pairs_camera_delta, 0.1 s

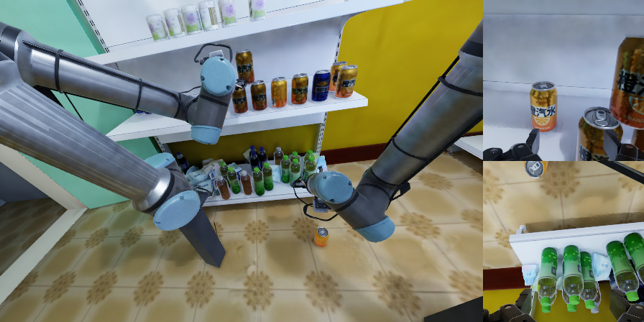R 287 93 679, 22 10 97, -97 4 22, 88. L -61 -279 634, -3 -32 95, 98 -20 -3, 74. Camera 997, -17 -77 -61

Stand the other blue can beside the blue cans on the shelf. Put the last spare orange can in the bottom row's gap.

R: position x=+8 y=+21 z=+4 rotation rx=+0.1 ry=+0.4 rz=+0.3 grip=-1 | L: position x=+24 y=+1 z=-4 rotation rx=+0.4 ry=+1.6 rz=+1.7 grip=-1
